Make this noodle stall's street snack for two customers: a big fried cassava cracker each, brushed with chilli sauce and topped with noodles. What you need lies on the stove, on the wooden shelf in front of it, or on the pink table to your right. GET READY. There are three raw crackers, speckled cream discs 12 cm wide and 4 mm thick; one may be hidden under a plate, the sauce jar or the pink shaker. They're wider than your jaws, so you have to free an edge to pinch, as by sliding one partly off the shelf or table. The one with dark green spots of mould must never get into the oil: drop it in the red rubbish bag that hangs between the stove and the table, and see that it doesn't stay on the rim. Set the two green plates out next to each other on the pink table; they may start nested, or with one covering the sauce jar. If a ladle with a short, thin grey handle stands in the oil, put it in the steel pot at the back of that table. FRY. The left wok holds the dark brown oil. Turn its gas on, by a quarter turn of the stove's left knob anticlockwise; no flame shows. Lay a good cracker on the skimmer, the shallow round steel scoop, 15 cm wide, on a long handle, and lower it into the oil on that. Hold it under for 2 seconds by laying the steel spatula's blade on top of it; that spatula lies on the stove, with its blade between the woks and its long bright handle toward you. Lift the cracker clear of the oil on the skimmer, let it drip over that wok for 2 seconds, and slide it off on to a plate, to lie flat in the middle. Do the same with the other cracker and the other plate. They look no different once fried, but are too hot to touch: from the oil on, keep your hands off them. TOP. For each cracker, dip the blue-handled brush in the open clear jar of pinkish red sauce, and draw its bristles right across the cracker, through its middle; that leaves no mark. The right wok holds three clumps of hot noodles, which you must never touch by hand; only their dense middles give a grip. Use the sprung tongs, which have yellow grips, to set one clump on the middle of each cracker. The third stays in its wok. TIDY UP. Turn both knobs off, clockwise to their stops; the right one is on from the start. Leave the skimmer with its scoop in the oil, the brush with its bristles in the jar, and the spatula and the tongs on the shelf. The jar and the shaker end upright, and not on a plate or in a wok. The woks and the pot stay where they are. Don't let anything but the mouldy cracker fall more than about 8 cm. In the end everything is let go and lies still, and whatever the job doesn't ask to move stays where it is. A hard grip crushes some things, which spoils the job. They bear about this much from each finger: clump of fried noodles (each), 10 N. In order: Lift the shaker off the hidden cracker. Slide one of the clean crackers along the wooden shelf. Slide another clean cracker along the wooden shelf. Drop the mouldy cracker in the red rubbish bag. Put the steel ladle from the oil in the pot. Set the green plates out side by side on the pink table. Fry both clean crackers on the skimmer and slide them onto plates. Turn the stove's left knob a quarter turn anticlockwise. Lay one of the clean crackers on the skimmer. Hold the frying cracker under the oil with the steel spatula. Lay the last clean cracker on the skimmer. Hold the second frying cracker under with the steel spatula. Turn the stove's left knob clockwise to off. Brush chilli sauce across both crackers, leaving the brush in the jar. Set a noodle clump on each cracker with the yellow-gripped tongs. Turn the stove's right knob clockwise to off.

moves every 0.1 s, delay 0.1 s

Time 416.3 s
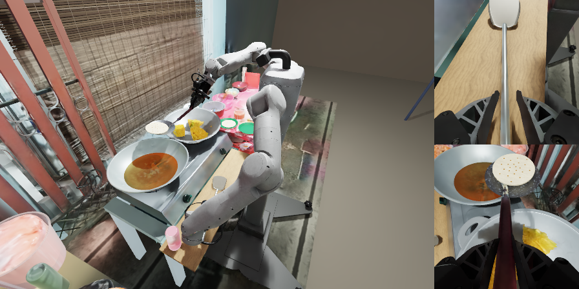C539 R464641509450574455431498572020e564582581 L492717384515574565597500477028e538615358

R539496543501499494490e544498510
R540497537501499493490e541501507
R539498532500500493490e538503504
R536498527499500494490e535503502
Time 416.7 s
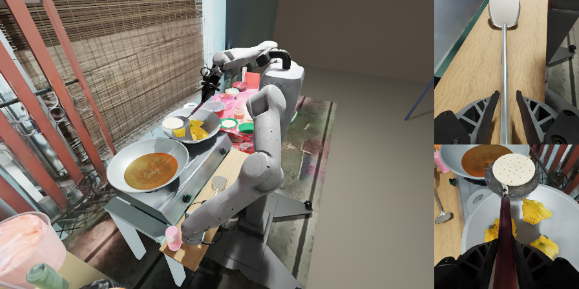C539 R480640527459579455429503571020e581582585 L492717384515574565597500477028e538615358

R533498522498500495490e531503501
R528498517498501495490e526504500
R523499513499501496490e520504499
R516499508499501497490e514503499
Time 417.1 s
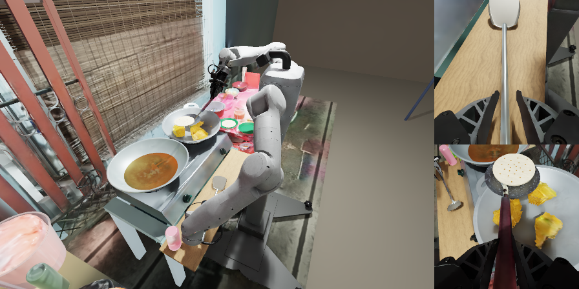C539 R492639536465581454430510571020e592583586 L492717384515574565597500477028e538615358

R510499504e508502499
R505500501e503501500
hold
hold
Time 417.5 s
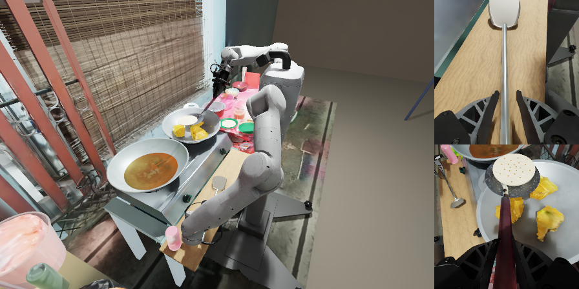C539 R496639538466582454431512571020e596584586 L492717384515574565597500477028e538615358

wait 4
R499500504499501501490e502501500
R497500519498503503490e510504499
R497500540498507506490e521508497
R501503562497512508490e532512494
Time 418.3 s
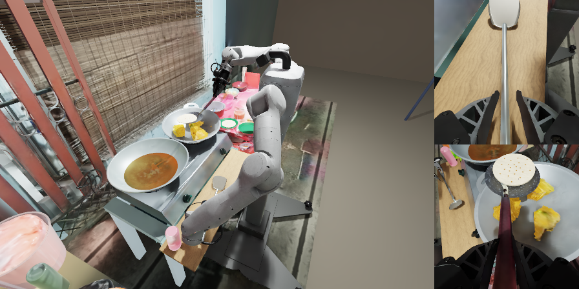C539 R495638543462580453432510573020e600585585 L492717384515574565597500477028e538615358

R511507579497515509490e541516490
R526513594498517510490e547518485
R546520601500518509490e551519478
R569530602502519507490e553521472
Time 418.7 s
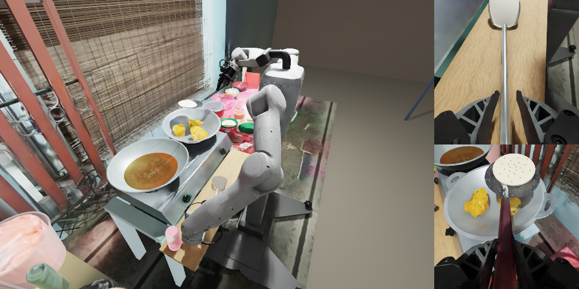C539 R502642576442572461447504585020e616592580 L492717384515574565597500477028e538615358

R591539592502519505490e553522465
R612548578503518502490e550520459
R628555557503517498490e546518454
R636558533501516495490e540516451
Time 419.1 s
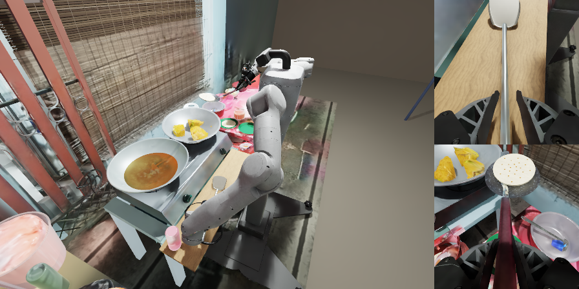C539 R541658611431569480469497595020e637600566 L492717384515574565597500477028e538615358

R635558509500513493490e533513451
R627554489499511492490e527511453
R613547474497509492490e521509457
R592537467496507493490e515506464
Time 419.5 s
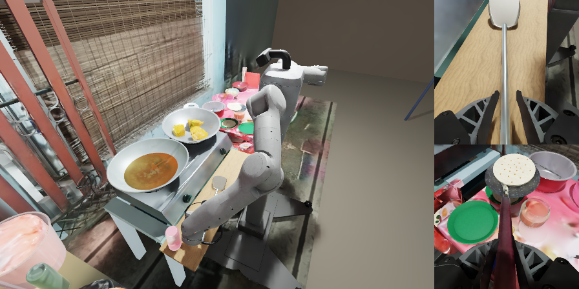C539 R594681614435576491484498599020e650605547 L492717384515574565597500477028e538615358

R567527470497505495490e510504473
R539515481498503497490e505502484
R515506492e502500494
R503501499
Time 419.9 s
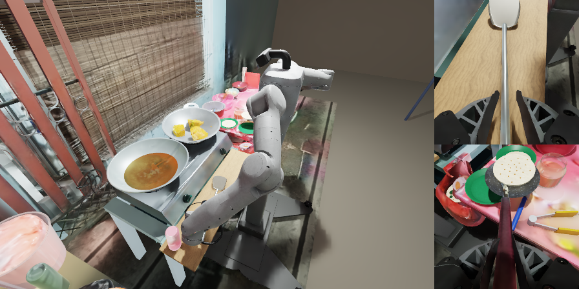C539 R618690604440579492490503599020e655607537 L492717384515574565597500477028e538615358

hold
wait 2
R500502495503500500490
R499504490506500500490
R499506486507500499490
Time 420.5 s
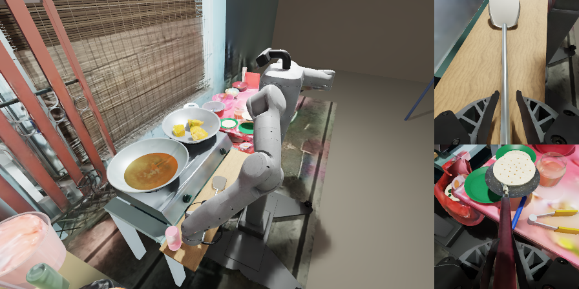C539 R618691603440580494491500600020e655607535 L492717384515574565597500477028e538615358

R498503491505500499490e505492487
R498503491504500500490e504492487
R499505488505499499490
R500506485507499499490
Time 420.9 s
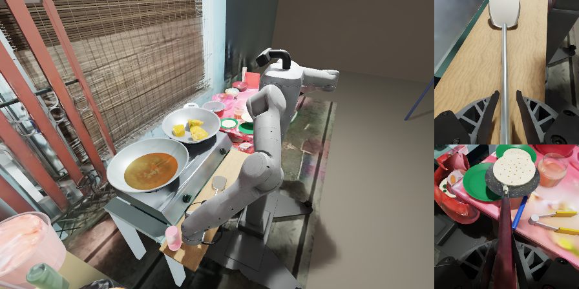C539 R618693599440580501491492599020e657605527 L492717384515574565597500477028e538615358

R498504488506500500490
R498505488505500500490
R498505488506500500490
R499505486507500500490
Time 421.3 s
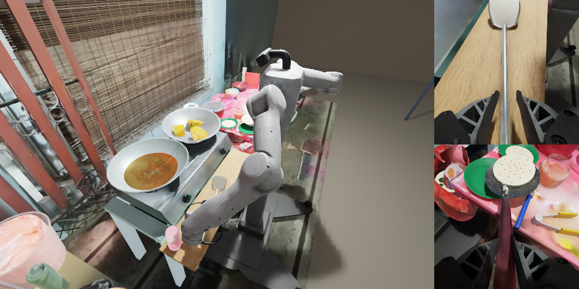C539 R617695594441580508491483598020e659605519 L492717384515574565597500477028e538615358

R498504488506500499490
R498504488506500499490
R498504488508499500490
R498504487508500500490
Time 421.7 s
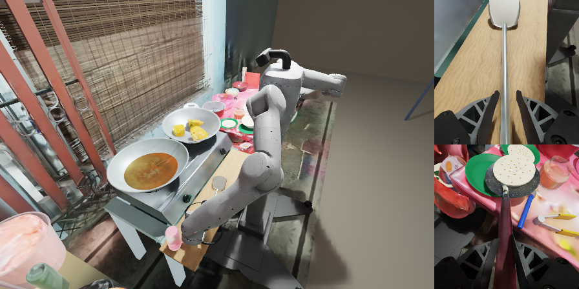C539 R617697590442580516490473596020e658606509 L492717384515574565597500477028e538615358

R497502487511500499490
R496500486514500499490
R496499489510500500490
R496499490510500500490
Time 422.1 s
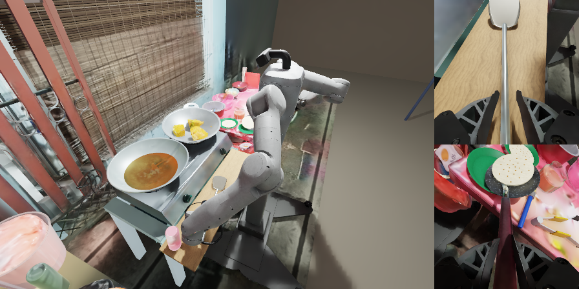C539 R617698584443577529490458590020e656607497 L492717384515574565597500477028e538615358

R497499489514500500490
R497499487512500500490
R496498489510500500490
R497497491510500500490
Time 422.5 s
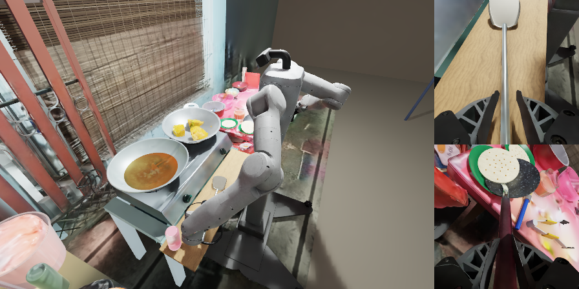C539 R617698580444571541489444582020e651610485 L492717384515574565597500477028e538615358

R497498491509500500490
R497498495505500500490
R498499499
R499499501
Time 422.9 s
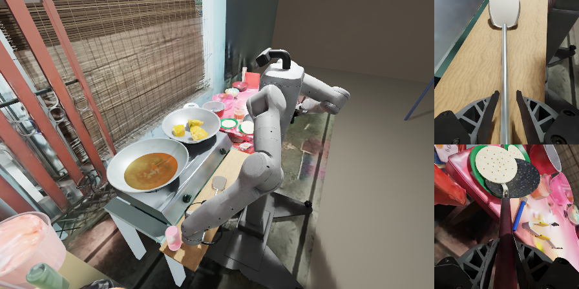C539 R616697577444567548489436576020e647611478 L492717384515574565597500477028e538615358

hold
R500499507
R500498513
R501498516
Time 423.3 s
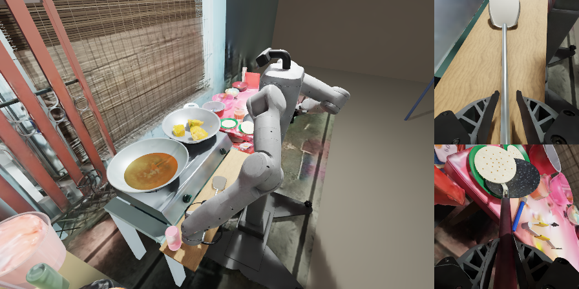C539 R616697578444567548489436576020e647612479 L492717384515574565597500477028e538615358

R502498516
R502499510
R502498510
R502498513
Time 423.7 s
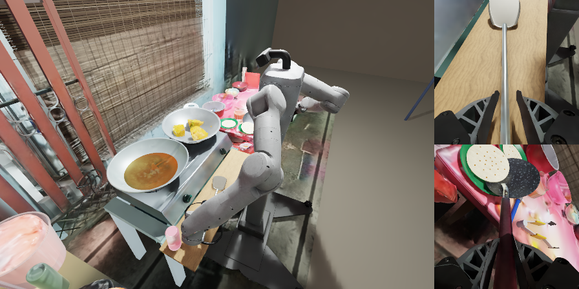C539 R616697583444567548489436576020e649613483 L492717384515574565597500477028e538615358

R501496517
R501496516
R501497510
R502497510
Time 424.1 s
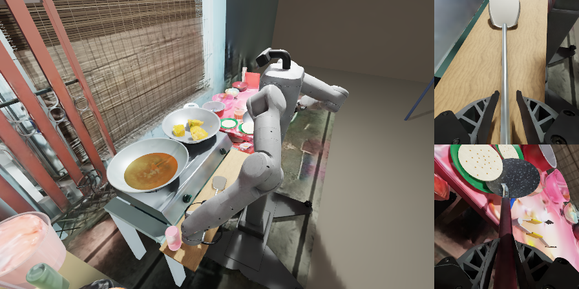C539 R617696588443567548489436576020e651614487 L492717384515574565597500477028e538615358

R502497513
R501497511
R501497510
R502496513
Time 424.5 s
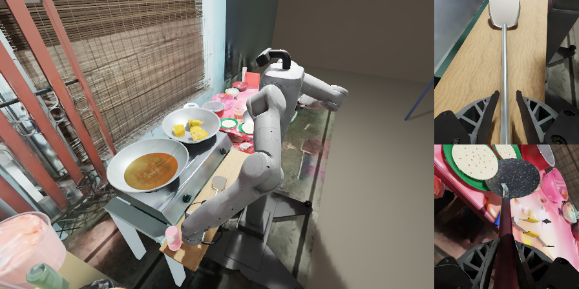C539 R617695592444567548489436576020e652614490 L492717384515574565597500477028e538615358

R502495516
R502495516
R501496510
R501497510
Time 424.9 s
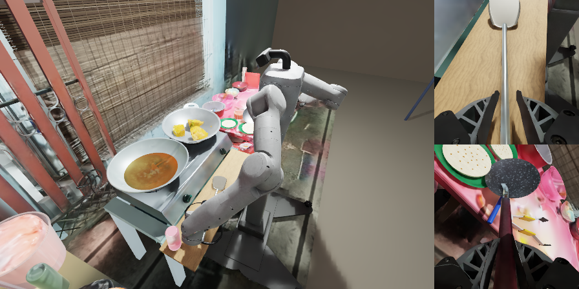C539 R617694597443567548489436576020e653614494 L492717384515574565597500477028e538615358

R501497511
R501496511
R502494510
R502492512
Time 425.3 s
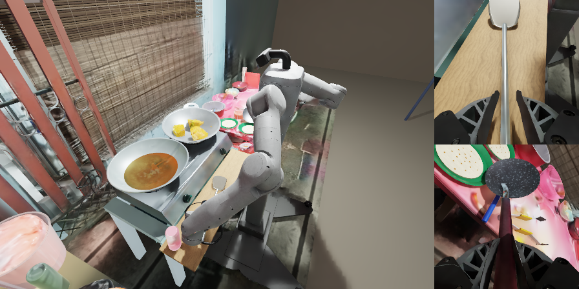C539 R617693600443567548489436576020e654614497 L492717384515574565597500477028e538615358

R502493509
R502491504
R501487502
R500484502
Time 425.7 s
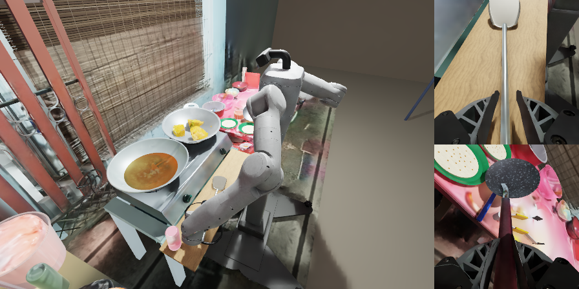C539 R618690603443567548489436576020e655613499 L492717384515574565597500477028e538615358

R501484502
R502486501
R502492501
R501497501
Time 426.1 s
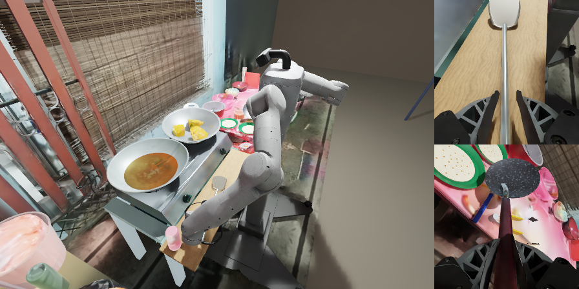C539 R618684603443567548489436576020e656610498 L492717384515574565597500477028e538615358

hold
hold
R496497504e501500503
R484491514501499501490e503500511
R465482525501497503490e505500524
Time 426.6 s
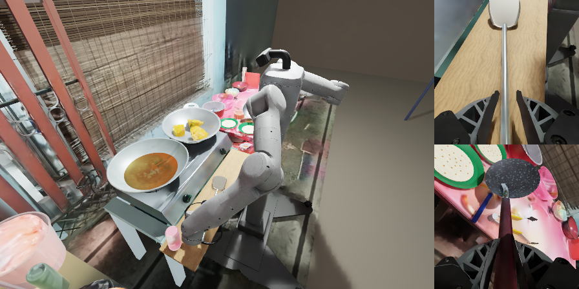C539 R617683604444567548489436576020e656610500 L492717384515574565597500477028e538615358

R445474533500496505490e506501536
R426467533499494506490e505500546
R410462527498492506490e502499554
R398459515495489506490e497497561
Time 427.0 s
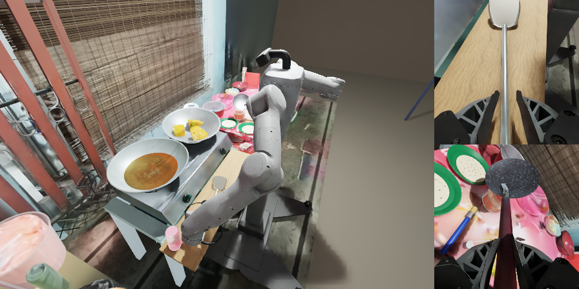C539 R593673616437564544490437577020e657610515 L492717384515574565597500477028e538615358

R390457498492487506490e492495565
R388458479490486504490e485492566
R392462457489484501490e479490565
R401467439487482498490e473488563
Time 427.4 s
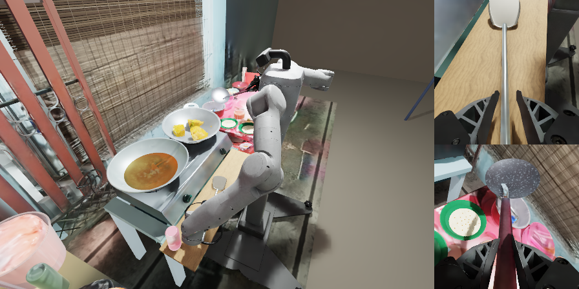C539 R549657612427565523480448583020e653607541 L492717384515574565597500477028e538615358

R417473425487481495490e468486558
R435478418488481493490e466485551
R454484417489482491490e466485543
R470488424491484490490e467486535
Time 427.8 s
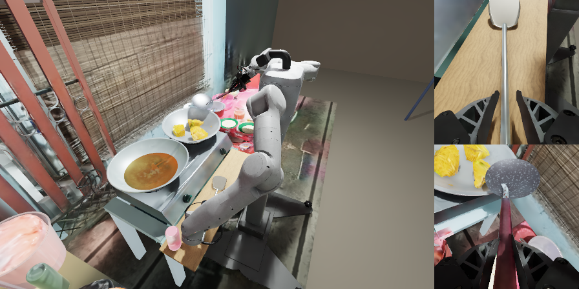C539 R519648581432572491455468584020e640601563 L492717384515574565597500477028e538615358

R483492435493487490490e471488527
R492495452496490492490e478491519
R497497472498494496490e487494510
R499498489e496498503
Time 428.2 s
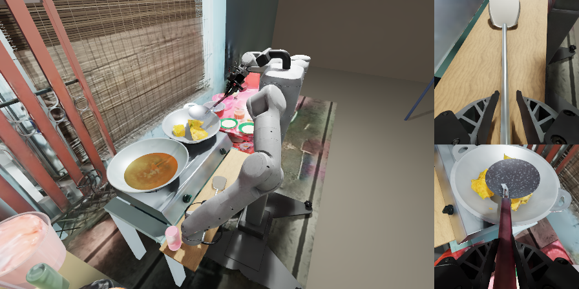C539 R513645557444579474439482577020e630597573 L492717384515574565597500477028e538615358

R500499498
hold
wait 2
R498500500e498499502
R493499500e494497504
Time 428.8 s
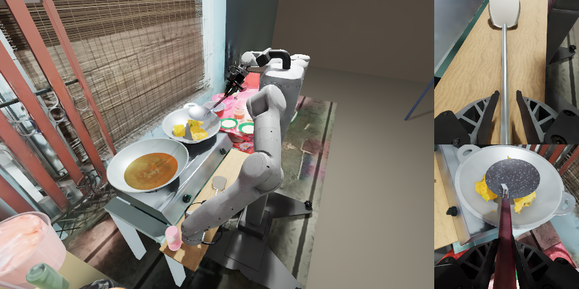C539 R513645555445579473438483577020e628596574 L492717384515574565597500477028e538615358

R486497500501500502490e489495508
R479495499501500503490e484492510
R472494497500500503490e478490514
R466493495500500504490e472489516
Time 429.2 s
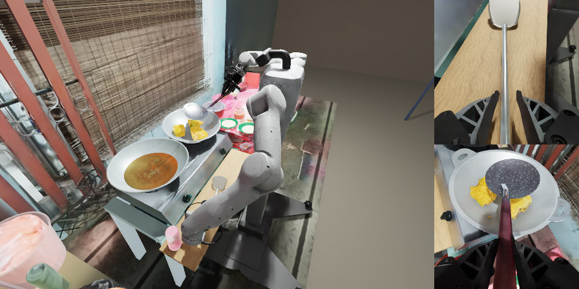C539 R506643555442577474439481577020e623594577 L492717384515574565597500477028e538615358

R461493493501500505490e467489516
R456493488500501505490e461489516
R451493483499501505490e455489515
R449495478499501504490e449491513
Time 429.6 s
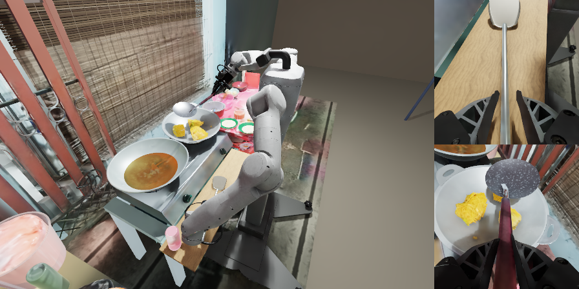C539 R489640550437573474441476578020e609590583 L492717384515574565597500477028e538615358

R447497472498502504490e445493509
R447498466497502504490e442496505
R448500460496503504490e440500500
R449502454495503503490e438503495
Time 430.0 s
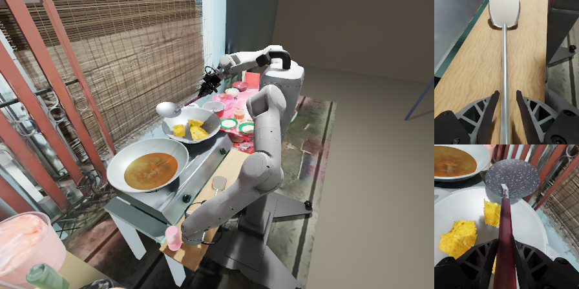C539 R468638538431568474446476581020e586587586 L492717384515574565597500477028e538615358

R454505447495503501490e437506489
R458507443495504500490e437510483
R465510439495505499490e439513477
R472513436495505497490e443515472
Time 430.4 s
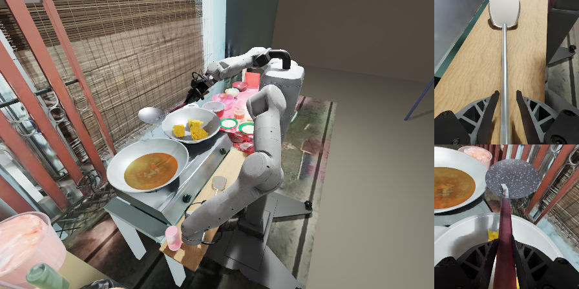C539 R450641516429565474452481586020e561590580 L492717384515574565597500477028e538615358

R480515432495504496490e447517467
R487516432495504495490e451518463
R495516432495504494490e457519460
R501515433496504493490e462519458
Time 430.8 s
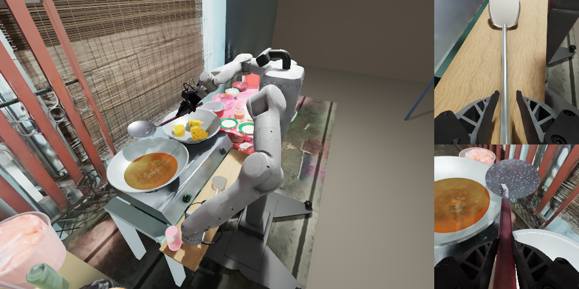C539 R443647489432569475457490590020e540596566 L492717384515574565597500477028e538615358

R508514435497503492490e467518456
R513513439498503492490e473516457
R517511444499502492490e478515459
R519508449499501492490e483513462
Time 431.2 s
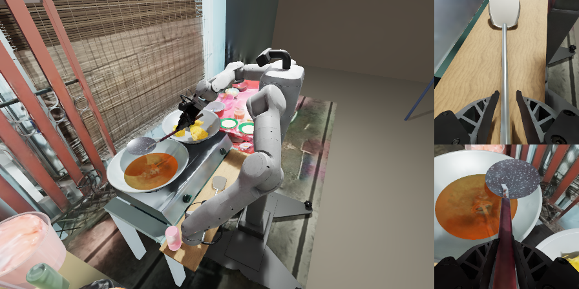C539 R448653464439576476461497592020e527603549 L492717384515574565597500477028e538615358

R519506456499500492490e487511466
R518505464500500494490e491509471
R516503472500500495490e494507477
R512502479500500496490e496505483
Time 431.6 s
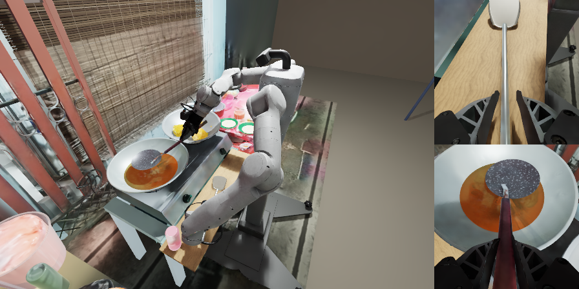C539 R456656448447582477461501592020e522607536 L492717384515574565597500477028e538615358

R506500488e498503490
R503500495e499501496
hold
hold
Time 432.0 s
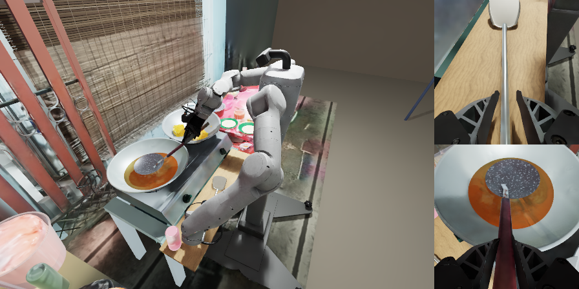C539 R458656443449583477461502592020e521608532 L492717384515574565597500477028e538615358

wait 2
R499506500
R499512499
R499516500
R500514500
